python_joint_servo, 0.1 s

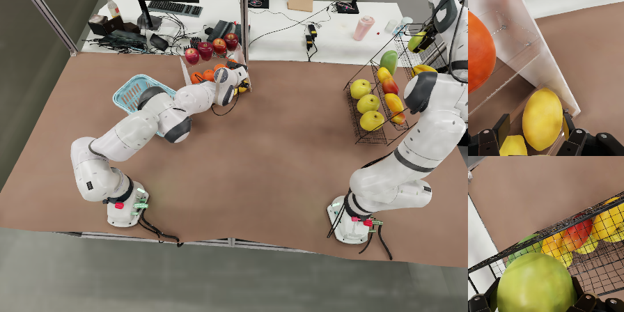R joints -9 20 -17 -74 9 105 90, 670 -771 422, 20 -3 -98, -89 41 -19, 80. L joints -59 64 26 -76 -35 172 -2, 712 21 63, 60 -25 -76, -33 -94 5, 69. Camera -286 2 1112, 44 2 -90, 7 -100 1
right.servo_j([-0.156, 0.342, -0.289, -1.293, 0.158, 1.827, 1.572])
right.gripper.move(0.080)
left.servo_j([-1.031, 1.109, 0.461, -1.329, -0.605, 3.009, -0.037])
left.gripper.move(0.069)

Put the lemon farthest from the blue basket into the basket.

right.servo_j([-0.142, 0.292, -0.290, -1.411, 0.157, 1.907, 1.586])
right.gripper.move(0.040)
left.servo_j([-1.009, 1.168, 0.466, -1.236, -0.592, 2.963, -0.060])
